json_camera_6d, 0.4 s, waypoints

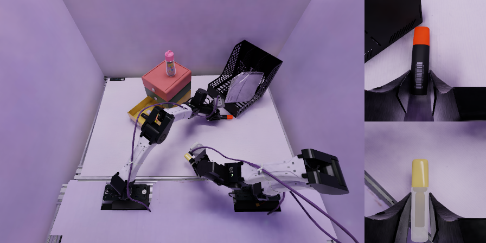R 54 193 790, -56 -24 79, 74 -58 34, 25. L 220 -31 994, 93 19 32, 0 86 -51, 26. Camera 854, -2 -52 -85
{"right": {"position": [0.054, 0.193, 0.790], "rotation": [-0.378, -0.778, -0.502, 0.740, -0.580, 0.341], "gripper": 0.025}, "left": {"position": [0.220, -0.031, 0.994], "rotation": [0.372, -0.470, -0.801, 0.002, 0.863, -0.506], "gripper": 0.026}}

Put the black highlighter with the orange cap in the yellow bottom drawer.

{"right": {"position": [0.055, 0.193, 0.790], "rotation": [-0.379, -0.778, -0.501, 0.740, -0.580, 0.341], "gripper": 0.000}, "left": {"position": [0.212, -0.031, 0.990], "rotation": [0.403, -0.492, -0.772, 0.023, 0.849, -0.528], "gripper": 0.000}}
